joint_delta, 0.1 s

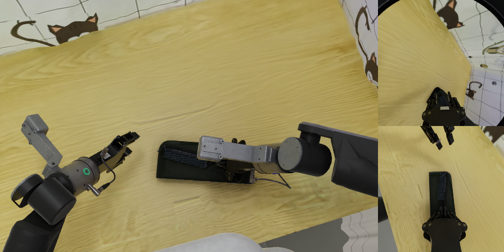R joints 9 68 -45 -130 35 47 12, 284 -119 52, 27 43 -86, 90 -44 7, 7. L joints -3 38 24 -121 -131 20 59, 366 65 101, 37 -59 -72, 37 -62 69, 37. Camera 110 9 1078, 26 -8 -96, -29 -96 0

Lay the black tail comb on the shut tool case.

R498498495505496494500493 L500500500500500500500501
